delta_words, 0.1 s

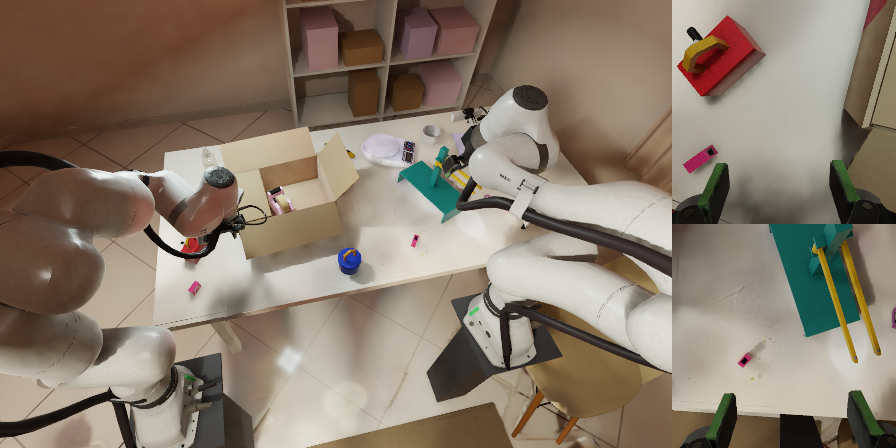R 356 752 733, -8 94 33, 95 -3 31, 78. L -358 944 622, -26 96 12, 84 16 51, 72. Camera 1084, 0 81 59, 100 0 0

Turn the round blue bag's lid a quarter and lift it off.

R left 36 down 21 near 11 tipnear 2 ccw 1 open 1 L right 22 up 3 near 31 tipaway 5 cw 1 tipleft 4
